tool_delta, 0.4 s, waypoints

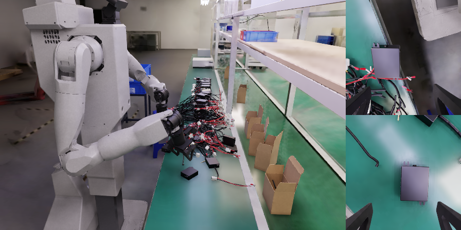R 51 581 1039, 25 94 25, 72 -1 -70, 74. L -60 573 1298, 0 100 0, -92 0 40, 74. Base. Head 0 36. Camera 685, 0 34 94, 100 0 0

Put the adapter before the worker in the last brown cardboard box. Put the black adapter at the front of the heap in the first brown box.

R500500500500500499501 L499500500499500500501 B519500500
